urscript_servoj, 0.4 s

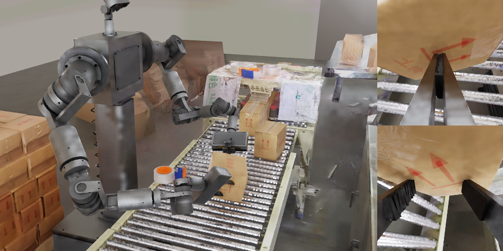R joints 133 -41 -131 -71 104 51 -121, 582 -260 124, 32 83 -45, 61 18 77, 62. L joints 49 99 -68 -64 -39 67 48, 530 -40 126, 13 -82 -56, -99 -10 -8, 0. Camera 937 -1678 925, -32 88 -34, 94 34 0
servoj([2.3132, -0.7221, -2.2783, -1.2409, 1.8157, 0.8816, -2.1099]) # right
rq_move(91) # right
servoj([0.8485, 1.7295, -1.1833, -1.1188, -0.6789, 1.1678, 0.8322]) # left
rq_move(255) # left

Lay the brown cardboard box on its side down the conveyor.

servoj([2.2858, -0.7147, -2.2557, -1.2051, 1.8680, 0.8709, -2.2189]) # right
rq_move(90) # right
servoj([0.8244, 1.7282, -1.1194, -1.0506, -0.7157, 1.0825, 0.8354]) # left
